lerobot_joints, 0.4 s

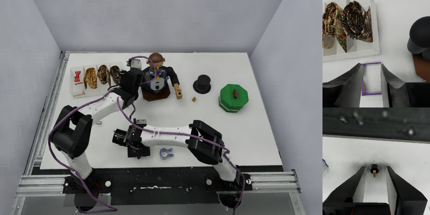R joints 73 121 92 -54 15 68, 128 88 21, 27 3 -96, -8 100 1, 37. L joints -32 101 68 -2 -38 -7, 446 153 137, 87 19 -45, 8 -97 -25, 27. Camera -170 17 962, 50 -3 -87, -2 -100 3
{"right_j1.pos": 73.4, "right_j2.pos": 121.0, "right_j3.pos": 91.6, "right_j4.pos": -53.8, "right_j5.pos": 14.7, "right_j6.pos": 68.2, "right_grip.pos": 41, "left_j1.pos": -31.5, "left_j2.pos": 100.7, "left_j3.pos": 68.0, "left_j4.pos": -2.0, "left_j5.pos": -37.8, "left_j6.pos": -7.3, "left_grip.pos": 29}

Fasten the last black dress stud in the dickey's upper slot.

{"right_j1.pos": 72.8, "right_j2.pos": 121.3, "right_j3.pos": 90.8, "right_j4.pos": -53.1, "right_j5.pos": 14.7, "right_j6.pos": 67.1, "right_grip.pos": 0, "left_j1.pos": -31.5, "left_j2.pos": 100.7, "left_j3.pos": 68.0, "left_j4.pos": -2.0, "left_j5.pos": -37.8, "left_j6.pos": -7.3, "left_grip.pos": 31}
